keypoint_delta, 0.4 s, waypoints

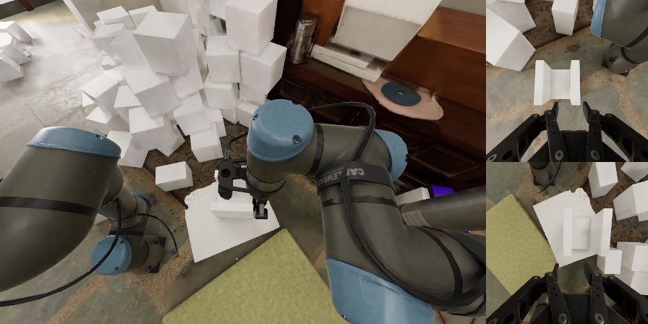R 30 465 129, -5 100 0, 2 0 100, 56. L -729 617 143, 23 97 11, 44 0 -90, 55. Camera 829, -2 88 47, 100 2 0

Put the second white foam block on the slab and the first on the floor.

R506495501499500505498501496 L495496500502500496498500505
